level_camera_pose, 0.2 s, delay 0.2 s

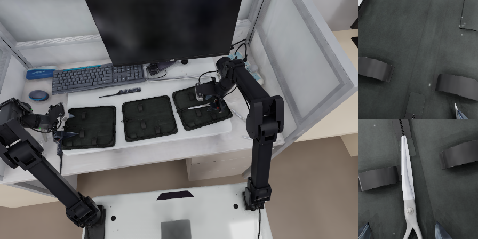R 120 829 503, -39 92 -7, -11 2 99, 58. L -474 844 408, 64 73 23, 35 0 -94, 88. Camera 917, -1 89 46, 100 1 0
R530707376461592493489502599058 L382711352564573523535500406088

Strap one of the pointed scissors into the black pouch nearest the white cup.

R537706377440580504507500600065 L381715352561576521533499406088
